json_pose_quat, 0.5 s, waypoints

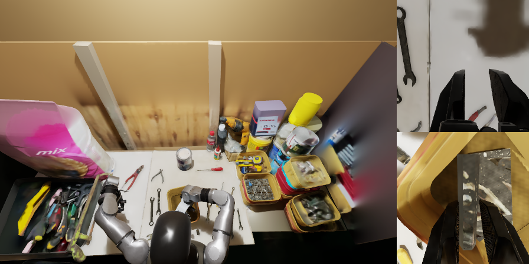R 221 -12 89, -19 7 -98, 48 87 -3, 17. L 206 336 132, -18 -4 -98, -18 98 -1, 22. Camera -50 -61 1051, 66 0 -75, 3 -100 2
{"right": {"position": [0.221, -0.012, 0.089], "rotation": [0.101, -0.250, -0.963, -0.012], "gripper": 0.017}, "left": {"position": [0.206, 0.336, 0.132], "rotation": [0.090, 0.089, -0.992, 0.012], "gripper": 0.022}}

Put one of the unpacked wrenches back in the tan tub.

{"right": {"position": [0.232, -0.007, 0.041], "rotation": [0.088, -0.255, -0.963, -0.019], "gripper": 0.004}, "left": {"gripper": 0.021}}
